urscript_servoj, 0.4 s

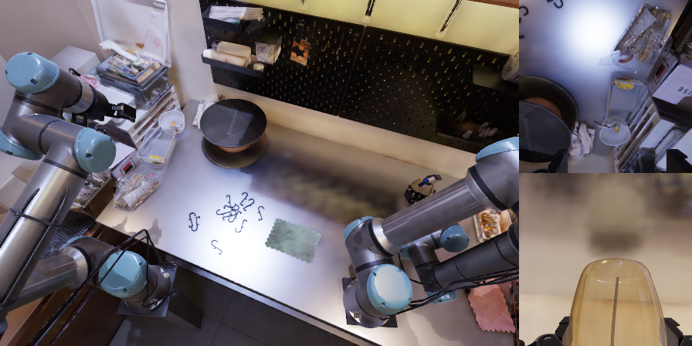R joints 12 -56 154 -220 -33 -54, 420 -624 69, 88 -10 -47, 12 99 0, 80. L joints 72 -125 111 -104 -82 -16, 381 419 437, 49 -2 -87, 0 100 -2, 88. Camera -192 -24 1038, 56 3 -83, 6 -100 0
servoj([0.2099, -0.9743, 2.6927, -3.8391, -0.5809, -0.9365]) # right
rq_move(22) # right
servoj([1.2643, -2.1896, 1.9427, -1.8157, -1.4394, -0.2780]) # left
rq_move(0) # left

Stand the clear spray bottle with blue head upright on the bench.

servoj([0.2125, -0.9528, 2.6887, -3.8569, -0.5822, -0.9334]) # right
rq_move(136) # right
rq_move(121) # left
